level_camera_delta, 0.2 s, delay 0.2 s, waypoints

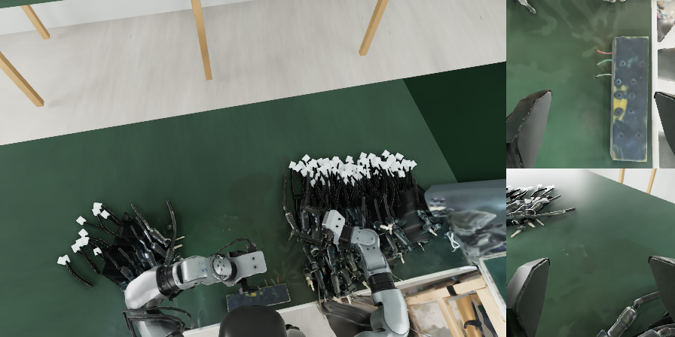R 140 879 280, -90 22 38, 39 1 92, 69. L 6 910 148, 57 82 9, 20 -3 -98, 72. Camera 1054, 0 89 45, 100 -1 0

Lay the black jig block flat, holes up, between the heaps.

R500500501500501500501 L502495503502499498499
